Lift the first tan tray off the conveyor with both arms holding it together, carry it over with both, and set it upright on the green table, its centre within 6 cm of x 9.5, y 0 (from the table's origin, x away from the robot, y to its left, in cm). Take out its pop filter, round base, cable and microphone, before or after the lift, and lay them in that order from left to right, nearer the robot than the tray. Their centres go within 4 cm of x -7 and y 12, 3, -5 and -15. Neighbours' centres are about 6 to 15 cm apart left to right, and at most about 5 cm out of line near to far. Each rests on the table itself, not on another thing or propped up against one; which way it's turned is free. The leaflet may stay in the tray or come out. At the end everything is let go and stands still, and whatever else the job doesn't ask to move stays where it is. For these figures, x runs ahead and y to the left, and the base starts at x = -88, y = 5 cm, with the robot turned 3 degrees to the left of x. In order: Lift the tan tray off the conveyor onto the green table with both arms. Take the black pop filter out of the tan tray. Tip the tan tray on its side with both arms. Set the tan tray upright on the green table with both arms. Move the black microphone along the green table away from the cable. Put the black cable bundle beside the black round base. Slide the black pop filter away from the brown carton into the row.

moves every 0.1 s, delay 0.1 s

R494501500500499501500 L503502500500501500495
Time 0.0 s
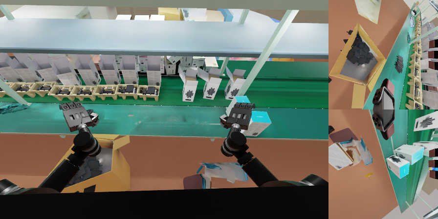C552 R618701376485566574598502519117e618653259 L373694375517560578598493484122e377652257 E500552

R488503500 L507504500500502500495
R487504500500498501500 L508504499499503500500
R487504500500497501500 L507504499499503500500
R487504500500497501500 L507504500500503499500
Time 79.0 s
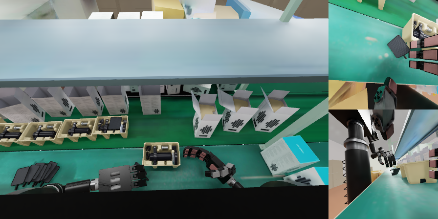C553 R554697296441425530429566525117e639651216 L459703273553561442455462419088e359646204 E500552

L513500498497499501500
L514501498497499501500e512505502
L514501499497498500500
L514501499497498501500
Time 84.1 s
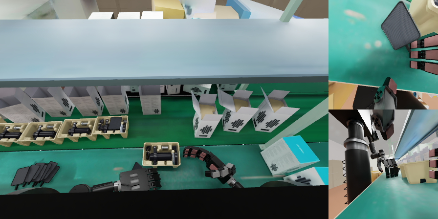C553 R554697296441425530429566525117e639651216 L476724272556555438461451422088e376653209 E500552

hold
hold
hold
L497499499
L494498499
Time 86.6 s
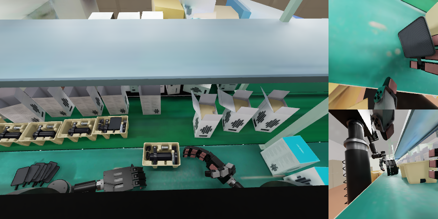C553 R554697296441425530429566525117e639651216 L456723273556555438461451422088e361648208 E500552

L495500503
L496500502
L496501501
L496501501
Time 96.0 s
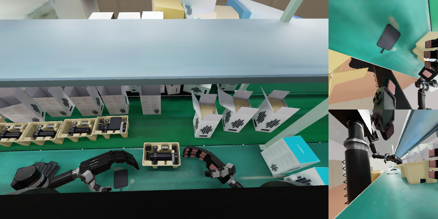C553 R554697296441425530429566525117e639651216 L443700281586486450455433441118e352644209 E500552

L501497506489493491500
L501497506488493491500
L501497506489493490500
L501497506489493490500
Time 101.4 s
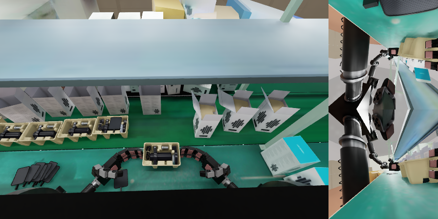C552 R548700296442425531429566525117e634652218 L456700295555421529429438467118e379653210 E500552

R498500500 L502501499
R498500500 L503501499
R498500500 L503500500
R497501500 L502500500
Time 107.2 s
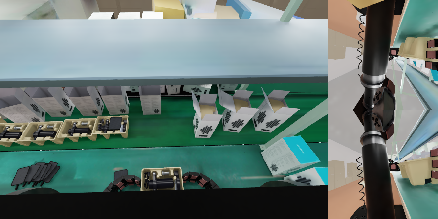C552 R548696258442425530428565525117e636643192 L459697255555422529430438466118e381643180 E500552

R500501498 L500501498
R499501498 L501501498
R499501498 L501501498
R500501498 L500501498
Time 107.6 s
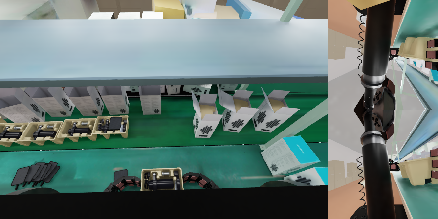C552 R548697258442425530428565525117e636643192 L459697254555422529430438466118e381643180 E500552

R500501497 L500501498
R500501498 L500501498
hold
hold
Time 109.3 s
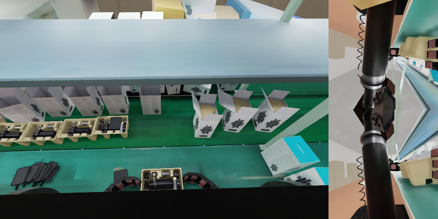C553 R547697257442425531428566524117e636643191 L460698254555422530430437466118e381642180 E500552

R500496504496500500500 L501495504495500500500
R499493505495499500500 L500493505495500500500
R499492507494499500500 L500492507494500500500
R500492509492500500500 L501491509493501500500
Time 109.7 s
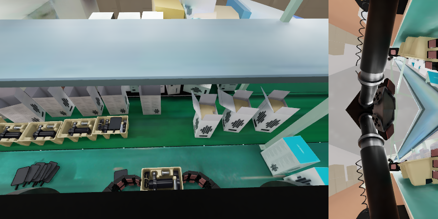C553 R547695260441428537429567519117e640641190 L460696257554425537430435471117e378641177 E500552

R500489510492500500500 L501490510492501500500
R499488512491499500500 L500489512491500500500
R499488514490499500500 L501488514490500500500
R500490512492500499500 L501490512491501500500
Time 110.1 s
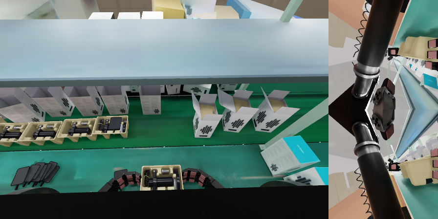C553 R547691266441434547429570508117e648639190 L459691263554430548429432480117e370638176 E500552

R500492511493500500500 L500493510493501500500
R499493511493499500500 L500494511494501500500
R499496506497499500500 L501496506497501500500
R499495505497499500500 L501496506497501501500
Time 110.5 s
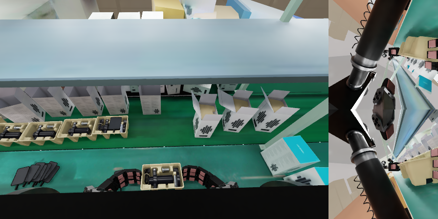C553 R547688271441441554429571500117e656638194 L459688268553436555428431489117e359637181 E500552

R500495510493500500500 L500495511493500500500
R500494512494500500500 L501494511493500500500
R499496506497500500500 L500496506497501500500
R500496507496499500500 L500496507497501500500
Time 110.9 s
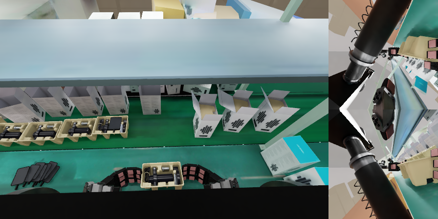C553 R547686275441445559430571495117e662637201 L459686272553441560428431495117e350637189 E500552

R500494510493500500500 L500495511493500500500
R500493511494499500500 L500493512494500500500
R499495507497499500500 L500496507
R499497508497500500500 L500497507496501500500
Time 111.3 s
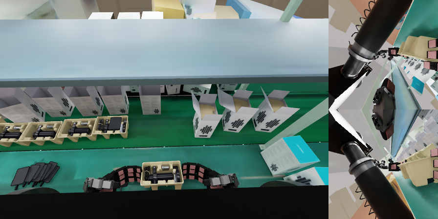C553 R547684279440451564430570488117e668637209 L459684275553446565428430500117e343637198 E500552

R500498511493500500500 L500497511493501500500
R499496513493499500500 L500497514494500500500
R499496513493500500500 L500497514493500500500
R500498507496500500500e503500509 L500498509496500500500
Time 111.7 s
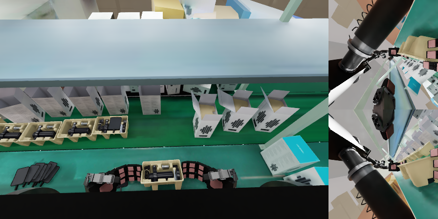C553 R546682284440458568430569481117e672636220 L459683280553452570428431507117e337636211 E500552

R500498508497499500500 L500498510497500500500e497499511
R500498513493501501500 L500498512493500500500
R500497514493500500500 L500497514493500500500
R500497513493499500500 L500497514494501500500
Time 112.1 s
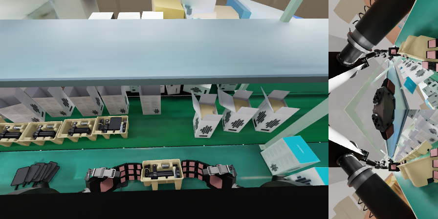C553 R546682288440463571430568477117e674636226 L459682284552457574427433513117e334635218 E500552

R500498508497500500500 L500498509496500500500e500500505
R500498508497500500500e499501503 L500498509496500500500e501501500
R499498511493500500500e500500509 L499498512492499499500
R500497514492501501500 L500497514493500500500
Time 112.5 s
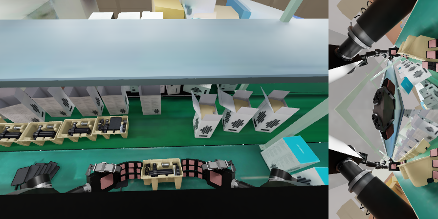C553 R546681293440470574431565470117e676635234 L459681290553465577427434519117e333634225 E500552

R500497514493500500500 L500497514493500500500
R500498509496500500500 L500498509496500500500e502502500
R500499509496500500500e496503499 L500500509497500500500e504504496
R500502511493500500500e495504501 L499502512492499499500
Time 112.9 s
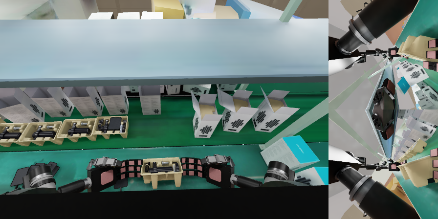C552 R546680298440477576431563464117e676634241 L458680294553471580428436525118e332633231 E500552

R500501514492501501500 L500501514493500500500
R499501512494500500500 L500501512494500500500e504503505
R499501511495500500500e494505503 L501501511494500500500e506505501
R500501512494500500500e492507499 L500502513492499500500
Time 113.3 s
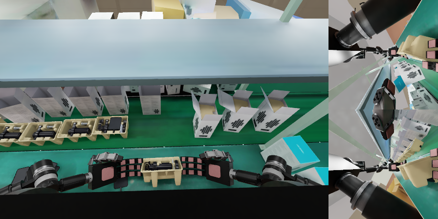C552 R545680303440485579431559458117e675635244 L458681300553479583427439531117e333633235 E500552

R500502514492500501500 L500502514493500500500
R500501512493500500500 L500501512494500500500e507505502
R500501512494500500500e491507501 L501501512494500500500e509508497
R499501513494500500500e488509499 L501502512493500499500
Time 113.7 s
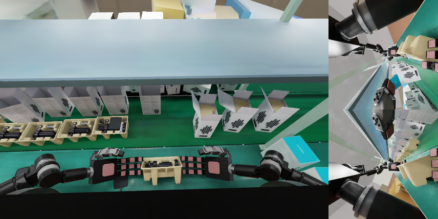C552 R546681308440494580431555452117e673636246 L458681305553487584427442537117e334634238 E500552

R500501514492501500500 L500502513493500500500
R499501511494500501500 L500501512494500500500e510508499
R499503512495500501500 L501503511494500500500e514511495
R499504512493500500500e489506507 L501505512492499499500
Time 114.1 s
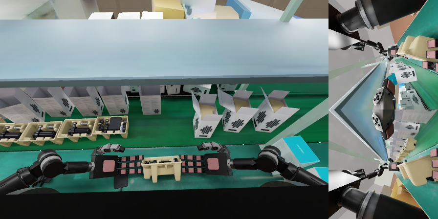C553 R545682314440502580431549447117e668638249 L458683311553497585427447543118e338636240 E500552

R499504511493500500500e488507505 L501504511493500500500
R500504511493500500500 L500504510494500500500e512507503
R499504510494500500500 L501504510494500500500e514509500
R499504510495500500500 L501504510494499500500
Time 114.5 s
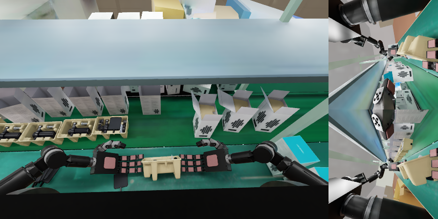C553 R545684319440511579431543442117e664640253 L457685316552505585426452548117e343639243 E500552

R499503508496500500500 L501503507496500500500
R499503507496500500500 L500503506496500499500
R500503506496500500500e492504503 L500503507496500499500
R500502506497500500500e492504502 L501503506496500500500
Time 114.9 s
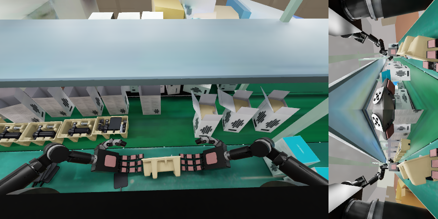C553 R545685323440517578432540439117e662640257 L457686319552511585426457551117e345640245 E500552

R499502506497500501500 L501502506497500500500e509504503
R499502505497500500500 L501502505497501500500e509505502
R499502505497500500500 L501502504
R499501503 L501501503498500500500
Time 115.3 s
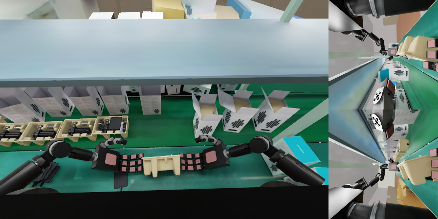C553 R545686325440520577432537437117e660641258 L457687321552515584426459554117e348641247 E500552

R500502502498500500500 L500501503
R500502503 L500501503498500500500
R499502503498500500500 L501502503
R499502502 L501502503499500500500
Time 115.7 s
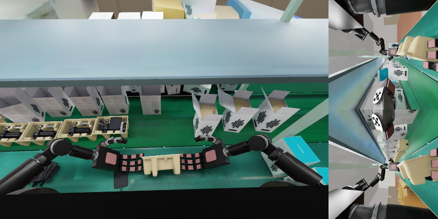C553 R545687327440523577432535436117e658641260 L457688323552518583426461555117e349641249 E500552

R500502502499500500500 L501501502498500500500
R500502502498500500500 L500501502
hold
R499501501 L501501501499500500500
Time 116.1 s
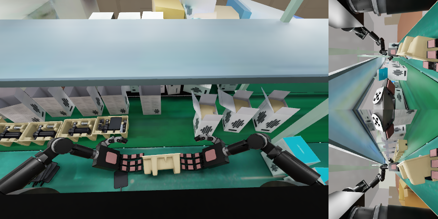C553 R545688328440525576432533435117e658641261 L457689324552519583426462556117e350641250 E500552

R499501502499500500500 L501502502498500500500
R500501502 L500502502
R500502501498500500500 L501501501499500500500
R499502501 L501501501498500500500
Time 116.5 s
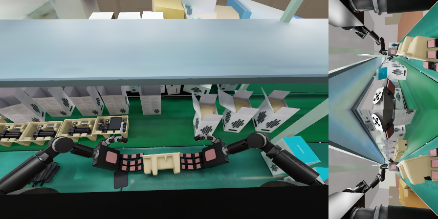C553 R545688328440526576432533435117e657641262 L457689325552521583426463556117e350641251 E500552

R499501502 L500501502
R500501502499500500500 L500501502499500500500
R500501502498500500500 L501502502
R500501502 L501502502499500499500
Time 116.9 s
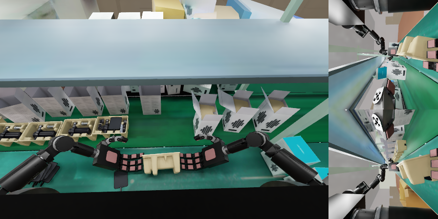C553 R545689329440528575432531434117e656641263 L457690326552523582426464557117e351641252 E500552

R499501500e496503498
Re496503497
hold
hold
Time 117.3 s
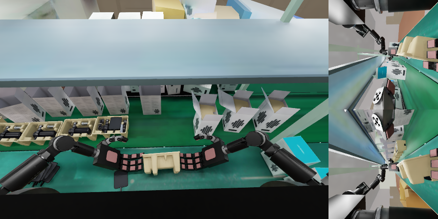C553 R545689330440528575432531434117e655641263 L457690326552523582426465557117e352641253 E500552

hold
R501501500 L500500499
R502501500 L499500499
L499500499
R502501500 L498501500
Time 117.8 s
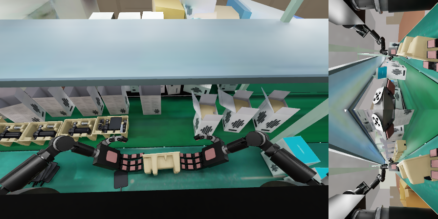C553 R545689330440528575432531434117e655641263 L457690326552523582426465557118e351641253 E500552

R503502500 L498502500
R502502500 L498501500
R502501500 L498501500
R502501500 L498502499
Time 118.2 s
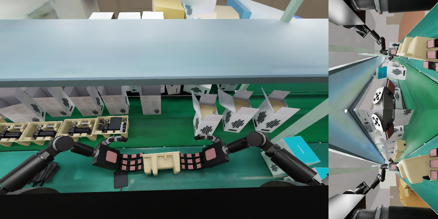C553 R545689330440528575432531434117e655641263 L456690326552523582426465557117e351641252 E500552

R502501500 L498501499
R502501500 L498501500
R502501500 L498502500
R502501500 L498501500
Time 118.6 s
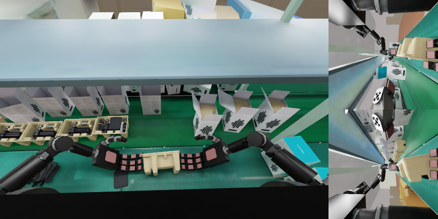C553 R546690329440528575432531434117e656641263 L456690326553523582426465557117e351641252 E500552

hold
hold
hold
hold
